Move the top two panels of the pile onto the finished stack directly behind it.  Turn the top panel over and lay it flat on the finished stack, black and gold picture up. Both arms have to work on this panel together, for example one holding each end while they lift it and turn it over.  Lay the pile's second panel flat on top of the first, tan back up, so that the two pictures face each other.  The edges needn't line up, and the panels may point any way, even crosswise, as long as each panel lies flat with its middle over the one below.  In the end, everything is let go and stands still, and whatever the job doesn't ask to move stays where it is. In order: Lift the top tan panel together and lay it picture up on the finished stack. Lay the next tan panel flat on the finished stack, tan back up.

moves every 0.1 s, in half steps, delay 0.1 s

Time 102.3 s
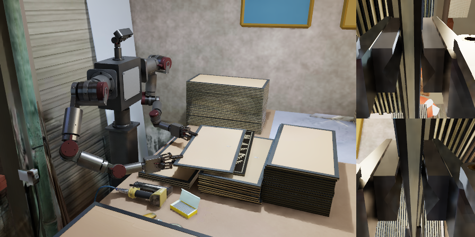C520 R508698636592499540501600500012e374664583 L531697708573499432499400501011e458674827

R516498498 L523496494
R516496498500502500490 L523496494
R518496496 L528496493499502498490
R514496499 L523496494
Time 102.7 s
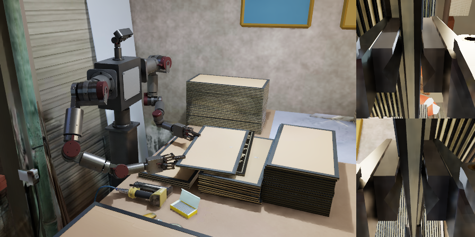C520 R511698635592499539501600500012e377665582 L535697707572499431499400501011e463675827

R516496498500502500490 L523496494
R519498498 L525496493500502500490
R514498499502502499490 L523496494
R516496498 L523496494
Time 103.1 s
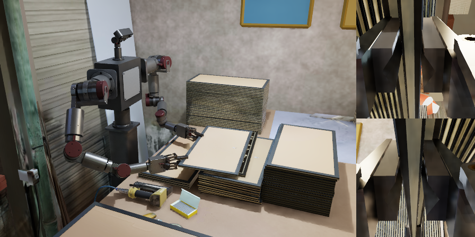C520 R514698634593499537501600500012e379666583 L540697705571499430499400501012e466675826

R519496498499502498490 L528496493500502500490
R516496498 L523496494e528498501
R516496498499502498490 L523496494497502500490e530498499
R519498498 L528494493499502498490
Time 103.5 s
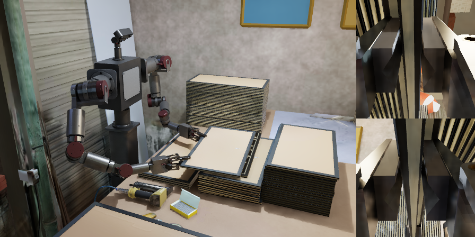C520 R518698633593499536501600500012e381667584 L544697704570499429499400501012e470675826

R516496500500502500490 L523494494
R514496499 L522496495500502500490
R514498499502502499490 L522496495
R516496498 L522496495499502498490
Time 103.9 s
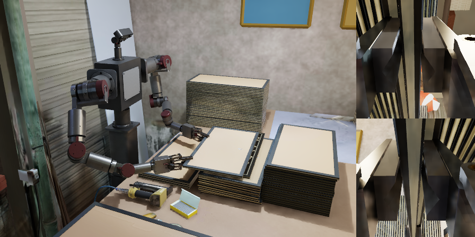C520 R521698632594499535501600500012e383668585 L548697703569499428499400500012e474674825

R510496500 L515496496
R510496500499502498490 L515496496
R510498500 L515496496
R510496500 L516496495498502501490
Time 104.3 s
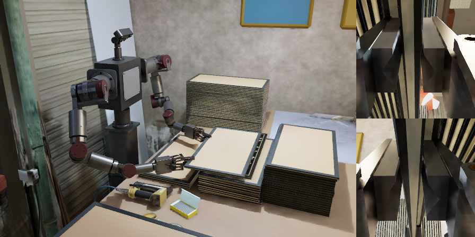C520 R523698632594499533501600500012e385668585 L551697702568499427499400501012e477674824

R510496500 L515496496
R510496500 L513496497
R506498501 L509496498
R504498499500502500490 L509496498
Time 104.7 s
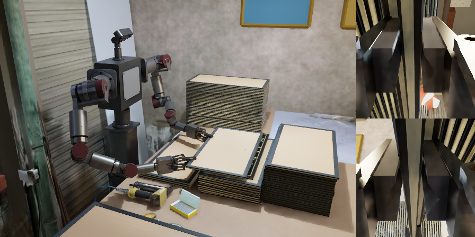C520 R525698631594499533501600500012e386669586 L554697701568499426499400501011e479674824

R506498501 L509498498
R506496501 L510498497499502498490
R506496501 L509496498
R506498501 L509494498
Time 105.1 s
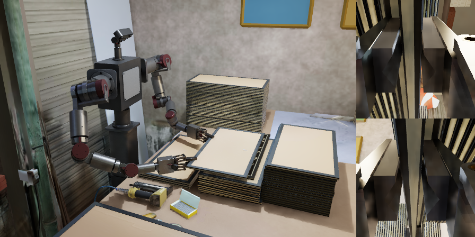C520 R526698631595499532501600499012e387669586 L555698701567499426499400501012e480673823

R504498502 L509496498
R503498500 L509496498
R503498500 L507496499
R504498502 L506496498
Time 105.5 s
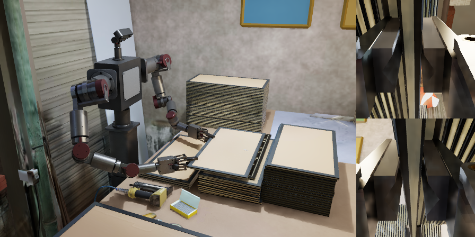C520 R527698630595499532501600500012e387669586 L556697701567498426499400501012e481673823

R504498502 L507496499
R503498500 L507496499
R501498502500502500490 L504496499
R501500502 L502498499
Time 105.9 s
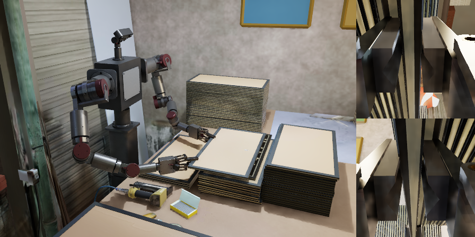C520 R528698630595499532501600500012e388669586 L557697700567498426499400501012e482673823

R501500504 L503502500
R500502503 L503502500
R500504500 L501502502
R500504500 L501502502
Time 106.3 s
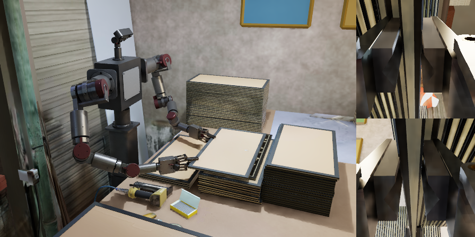C520 R528698630595499531501600499012e388669587 L558698700567498426499400501012e482673823

hold
hold
hold
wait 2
R500500503500500500528 L502498499500500500528
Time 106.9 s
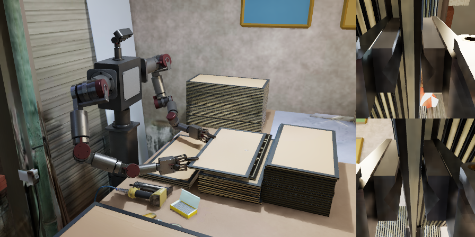C520 R528698630595499531502600499012e388669587 L558698700567498426498400501012e483673822

R500500503500500500528 L502498499500502500528
R500500500500500500523 L500500500498500501523
R502500499500500500506 L501502502500500500505
hold
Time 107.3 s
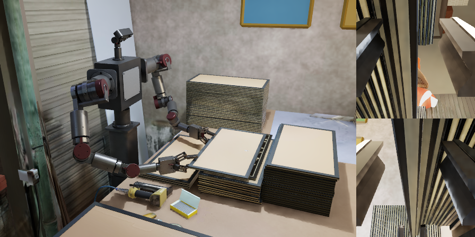C520 R528698631595498532502600499038e388670587 L558697700567497426498400502038e483673822

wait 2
R489500496 L492500509
R477500493 L484500518
R478502492 L485504517
R478502492 L485504517
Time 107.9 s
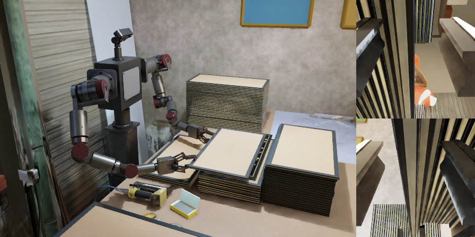C520 R525698630595499532502600499038e386669587 L556697702567497425498400502038e482673824

R475502491 L482502519
R475504491 L483502521
R475502491 L483504521
R473500491 L482502522
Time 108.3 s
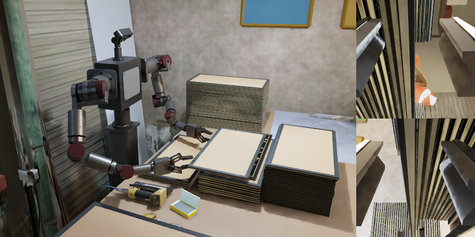C520 R521698629595499532502600499038e382668586 L553697705567497425498400502038e479673828

R474502490 L483502521
R478500492 L484500518
R481496492 L487496516
R482496494 L488496514
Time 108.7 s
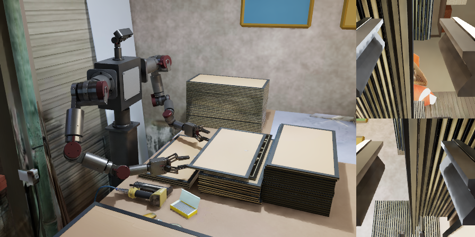C520 R516698627595499532502600499038e378666585 L549696709567497425498400502038e477673832

R483496495 L490498513e480500513
R483490495 L488492514e478500517
R481484492 L487486516
R485488494 L489488511
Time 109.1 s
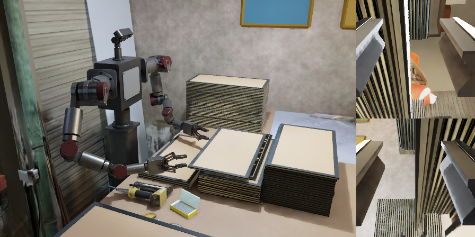C520 R513695626595498532502600500038e375665583 L547694712567497425497400502038e474673836

R486486496 L493486511
R489478496 L493478511
R491480495 L495480509
R495492497 L497492505
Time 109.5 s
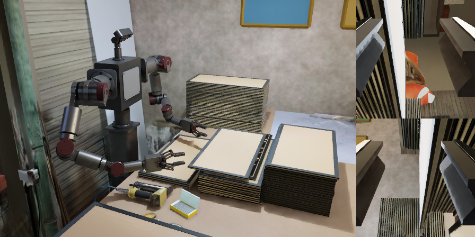C520 R510691626595498532502600500038e372662581 L545690714567497425497400502038e471673838

hold
hold
hold
hold
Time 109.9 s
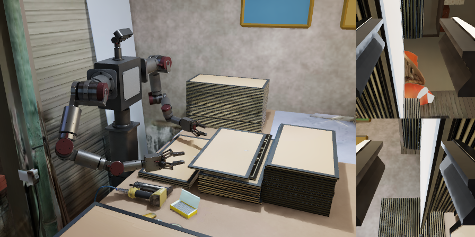C520 R510691625595498532502600500038e371662581 L545690714567497426498400502038e471673839

hold
hold
hold
hold
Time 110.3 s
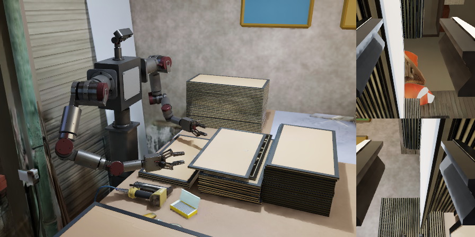C520 R510691625595498532502600499038e371662581 L545690714567497425498400502038e471673839

hold
hold
hold
hold
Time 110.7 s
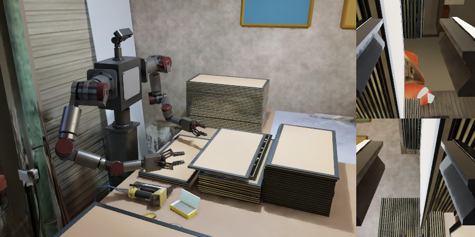C520 R510691625595498532502600499038e371662581 L545690714567497425498400502038e471673839

hold
hold
hold
hold
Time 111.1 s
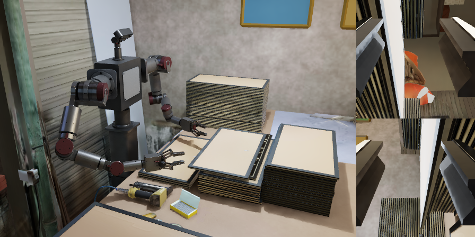C520 R510691625595498532502600499038e371662581 L545690714567497425498400502038e471673839

done
